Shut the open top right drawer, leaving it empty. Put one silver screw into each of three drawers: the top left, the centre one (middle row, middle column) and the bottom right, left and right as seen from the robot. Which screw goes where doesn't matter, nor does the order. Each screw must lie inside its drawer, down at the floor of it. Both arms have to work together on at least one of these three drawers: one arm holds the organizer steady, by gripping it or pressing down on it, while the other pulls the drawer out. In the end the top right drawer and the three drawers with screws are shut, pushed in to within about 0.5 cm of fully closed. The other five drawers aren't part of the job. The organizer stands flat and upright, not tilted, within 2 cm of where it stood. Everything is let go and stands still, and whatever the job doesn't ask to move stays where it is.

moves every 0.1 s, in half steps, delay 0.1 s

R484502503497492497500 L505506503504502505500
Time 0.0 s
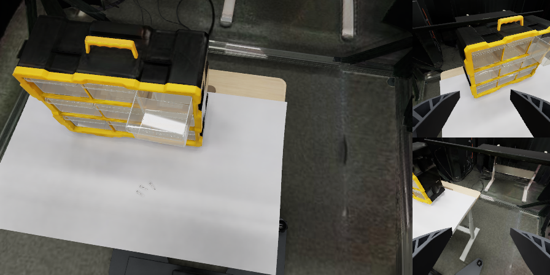C567 R600628268479558578597500526080e578595149 L398626303540557571587501450081e399631194

R471504506496484495500 L514510507509504511500
R439506514491470489500 L529522513518506519492
R416508518486458486500 L539530519526508525492e549510459
R400508520484450484500 L548534520529510528489e558506454
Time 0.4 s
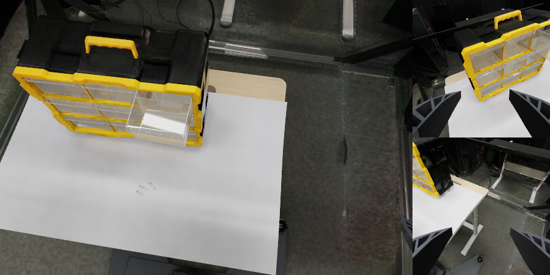C567 R587630271466566567588496548080e585591155 L404630307535551578581525447073e406633191

R401510522483450483500 L551540515526510528493
R399510522483448483500 L549538519529510528491
R397510520484446484500 L551538520529510528494
R397510520484448484500 L551540518527510527491
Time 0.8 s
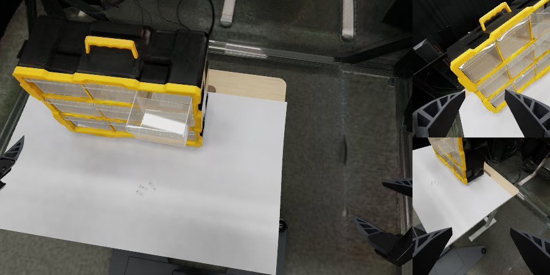C567 R569632275456576547568494573080e598587168 L412636311531542585570551450063e417635185

R397510520483448483500 L551538518529510528493
R397510520486446483500 L549538519529510528490
R400510520486446483500 L549538519527510527493
R407508520493448482500 L548542520527510527491
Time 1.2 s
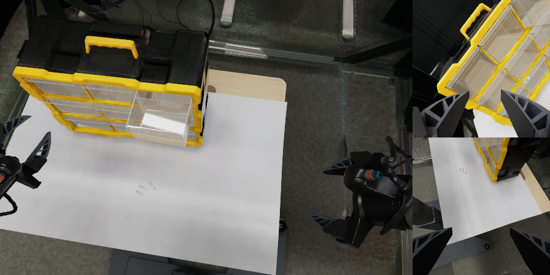C567 R550635278453586520536498593080e610584194 L422643316529529591551576459052e428636181

R410506520502448483500 L548542520529510528494
R417506519509450482500 L548540520527510527491
R422504518513450481500 L549538522527510527493
R425504516516450482500 L548536523529510528491
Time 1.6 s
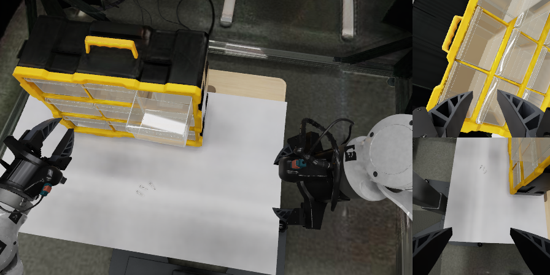C567 R533636282461591509500490600080e612583221 L431650320532516593528592475041e435638182

R425506516517448483500 L548536523529510528493
R425506516516448482500 L545536523529508528491
R427506516516450482500 L545534523527508527494
R427506516514450483500 L535526518520508517495
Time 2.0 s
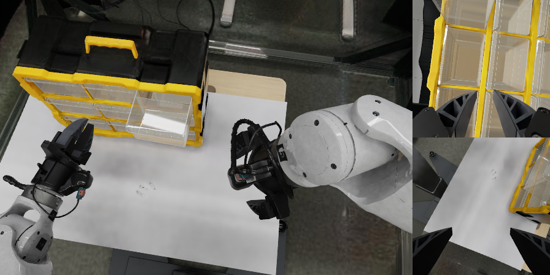C567 R518637286470595508463481591080e605579243 L440657324536503593506600494031e440641187

R427506516514450483500 L525518511513506513500
R426506517516450482500e428450586 L511508507506502508500
R426506514516450482500e422444578 L504504502
R430506516517450480500
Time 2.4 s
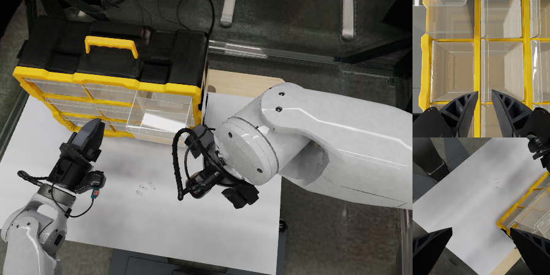C567 R502638290480597510427478565080e589572262 L444659326538500593500600500029e439643189

R429506517517450480500
R427506516516452482500
R426506517516452482500
R432508518516452482500e405450532
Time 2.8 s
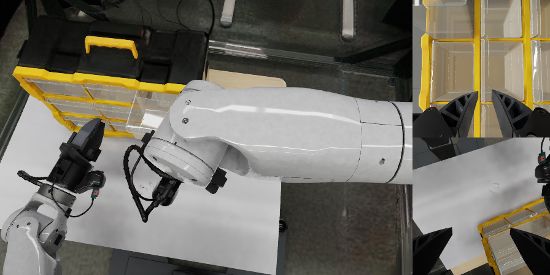C567 R487639294488598516407483533080e572564272 L443659326538500593500600500029e439643189

R433506516516454482500e407446523
R455504514511468485500
R466504510508478491500
R484502506505490496500
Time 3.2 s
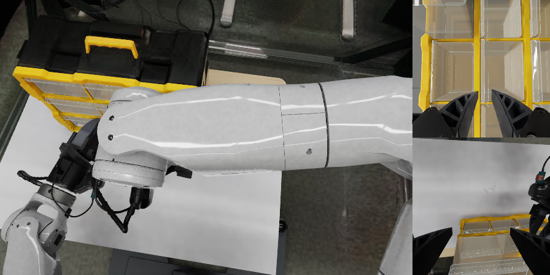C567 R478640296492597522401489511080e560559275 L443659326538500593500600500029e439643189

R496500501e490488498
Re497490497
hold
hold
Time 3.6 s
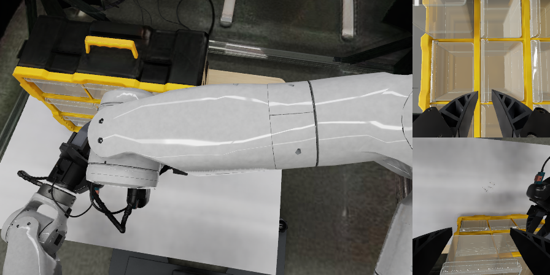C567 R478640296492597522401489511080e559558275 L443659326538500593500600500029e439643189

hold
R502502509
R503502519
R505500540
R506500557
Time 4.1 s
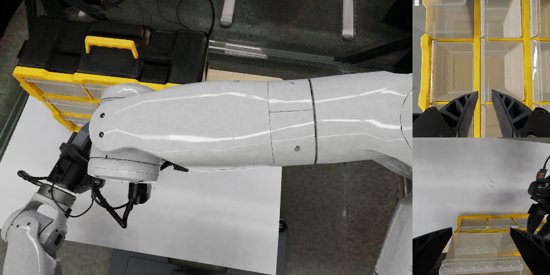C567 R478640300492597522401490509080e559558275 L443659326538500593500600500029e439643189

R508500569e494494499
R509500570e492494499
R510498572
R509500573
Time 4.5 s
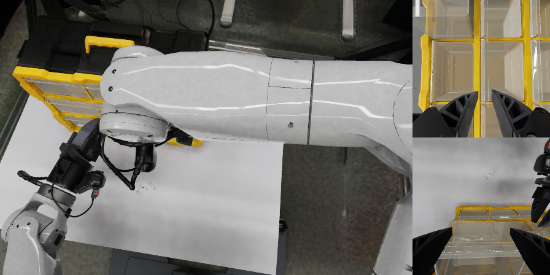C567 R480640314492597522401490509080e558558276 L443659326538500593500600500029e439643189

R506500567
R507500562
R506500547
R505500535
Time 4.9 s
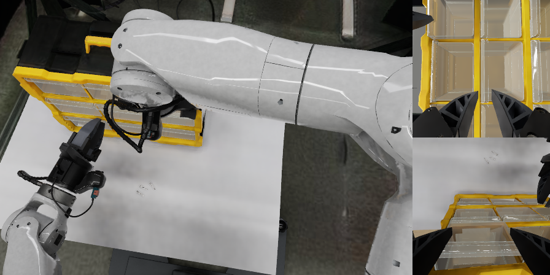C567 R481640325492597522401490510080e556560277 L444659326538500593500600500029e439643189

R503502519
R502502512
R499500506
hold
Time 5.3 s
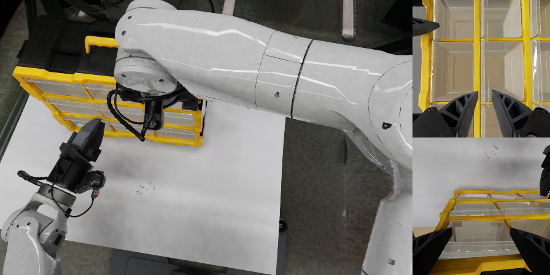C567 R482640328492597522401490510080e555561277 L444659326538500593500600500029e439643189

hold
hold
R500504487
R498506473
R493526448499488498487
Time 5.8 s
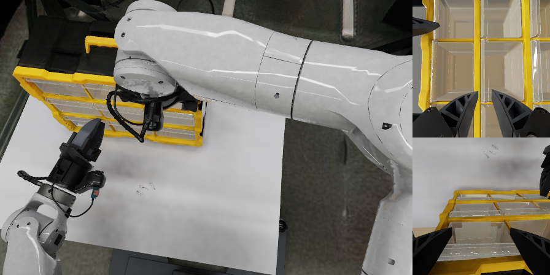C567 R481641324492597522401490509077e556561277 L444659326538500593500600500029e439643189

R491544432497480497487
R487572428496470495470
R482590432496462493476
R481602430495458491467
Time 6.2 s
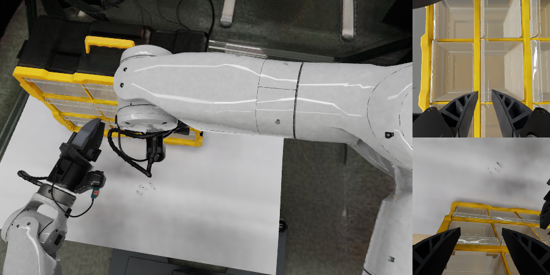C567 R478654313491598520401493490046e555564278 L444659326538500593500600500029e439643189

R479602431494456492478
R480606441494454492483
R478610451495452491493
R478610461495454491500
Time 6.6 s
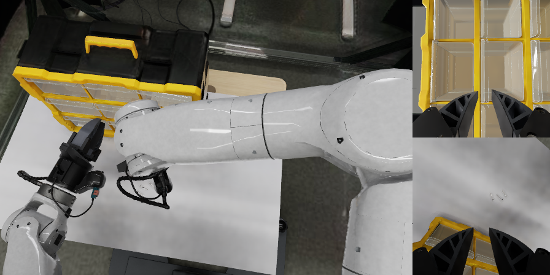C567 R473675302491599514410498457020e549573281 L444659326538500593500600500029e439643189

R478608467495456491500
R485582476498468494500
R490556482497478497500
R496526493499490498500
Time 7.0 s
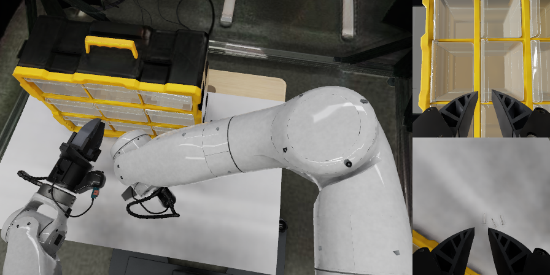C567 R470692297492599509423500436020e541582282 L444659326538500593500600500029e439643189

R500508497
hold
hold
R497510503 L501500507
R495522507 L503500513
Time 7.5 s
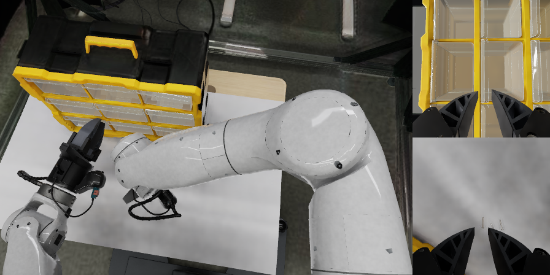C567 R469694297492599509424500435020e539586282 L444659326538500593500600500029e439644190

R492542509 L505500525
R489558512 L505500535
R489556509 L504496533
R492546509 L505496527
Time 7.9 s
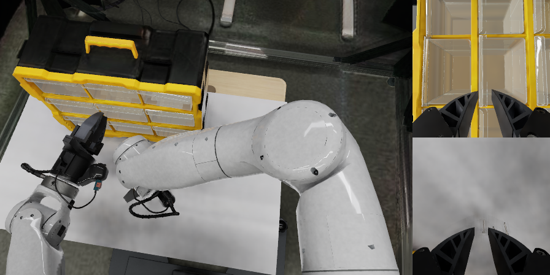C567 R467704299492599509424500435020e536591282 L444660332538500593500600500029e438646194

R495530507 L503498516
R498520501e503526497 L500498510
R499512498e507522496 L499498506
R497508500
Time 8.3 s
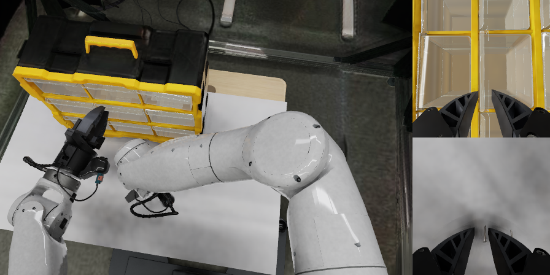C567 R467708300492599509424500435019e535595281 L445659334538500593500600500029e438647196

R500506500
R502506499
R502506499
R502506499
R502506499
R502506499
R502506499
R502506499
R502506499
R502506499
R502506499
R502506499
R502506499
R502506499
R502506499
R502506499
R502504499
R502504499 L500500500500500500471
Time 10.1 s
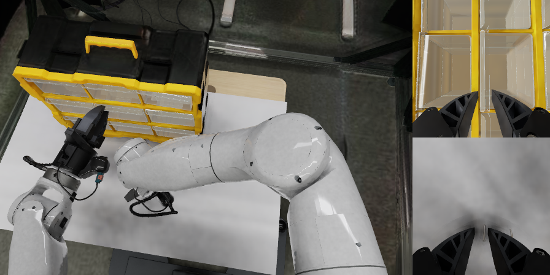C567 R467708300492599509424500435019e535596281 L445659334538500593500600500022e438647196

R502504499 L500500500500500500471
R502504499501500502481 L500500500500500500484
R502504499501500502481 L500500500500500500489
R507504499500500500492 L500500500500500500489
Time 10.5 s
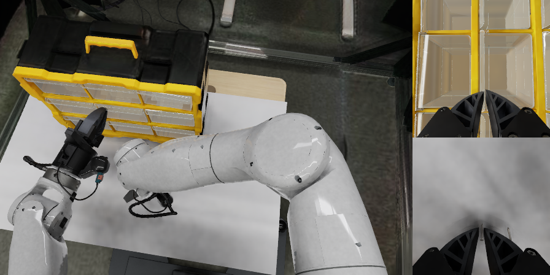C567 R466708300491599510424499435001e535596281 L445660334538500593500600500012e438647196

R508502501 L500500500500500500489
R508502501
R507502502
R506490501 L501500494
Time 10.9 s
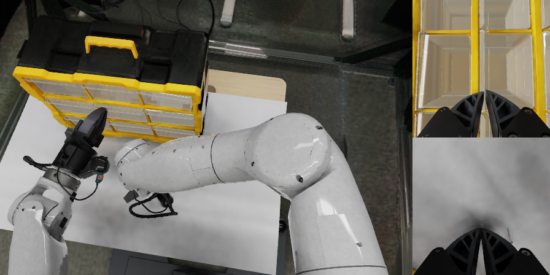C567 R466708300491599509424499435001e536596281 L445660334538500593500600500012e438646195

R506478501 L500500490
R507452502500508500500 L496500470
R510434502498514501500e534472506 L494500453
R522430508498530504500e549472503 L492500437
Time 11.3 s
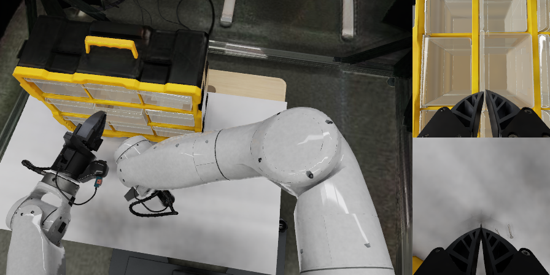C567 R469700300493599510421500439001e540592282 L444660329538500593500600500012e438644191

R535434508498546507500 L491500427
R542434510499552506500 L490500425
R543434508498554504500 L491500427
R545434510497554505500 L494500445
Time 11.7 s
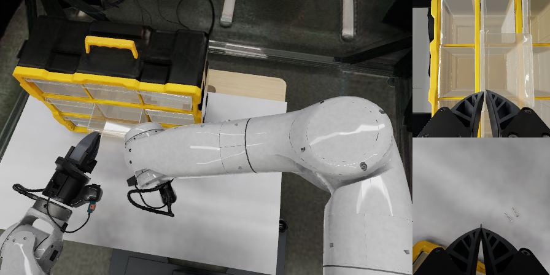C567 R478687302494599511404497473001e551587282 L442660315538500593500600500012e438637181

R546436511498554507500 L495500463
R531430516499548506500 L497500481
R515426518498538504500 L499500493
R480414529501522504500
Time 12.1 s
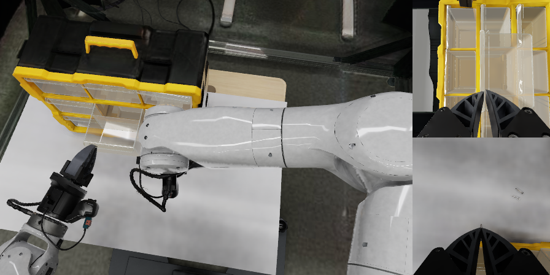C567 R485674304495599510400495508001e557581280 L442660310538500593500600500012e438633177

R454408538503508503500
R434408542
R429412540
R419440534
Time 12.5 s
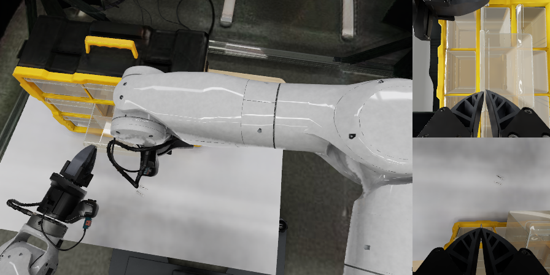C567 R475657312495599511401494512001e550575281 L442660310538500593500600500012e438633177

R408464527e408472501
R405484517e401478496
R409490518
R431496511
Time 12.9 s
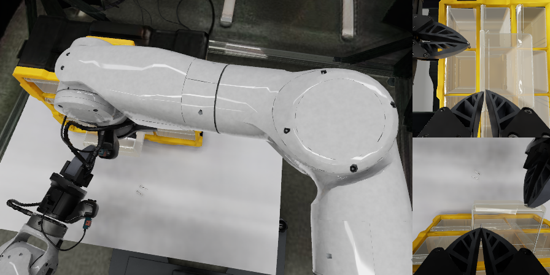C567 R457652317495599511401494511001e534572281 L442660310538500593500600500012e438633177

R451498504
R476496502
R487498497
R496498498
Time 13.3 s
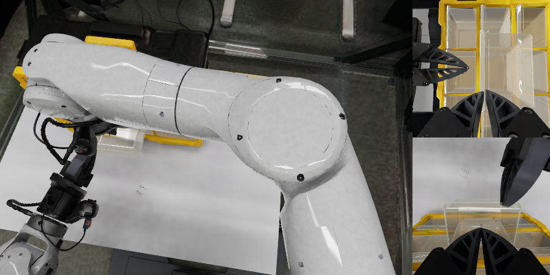C567 R451652317495599512401494512001e526573280 L442660310538500593500600500012e438633177

R496498498
R496498498
R496498498
R496498498
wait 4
R498512501
R498522504
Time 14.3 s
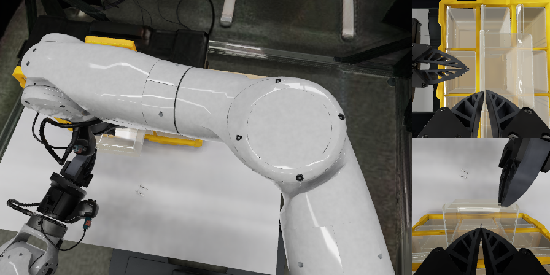C567 R450653317494599511401493511001e526574280 L442660310538500593500600500012e438633177

R499548506
R499566508
R501576507
R499574508
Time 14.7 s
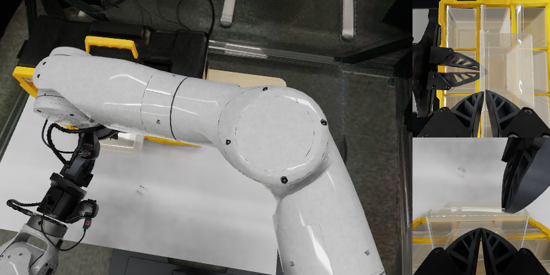C567 R450664319494599512401492511001e524579280 L442660310538500593500600500012e438633177

R499560506
R501546504
R503528503
R501516502
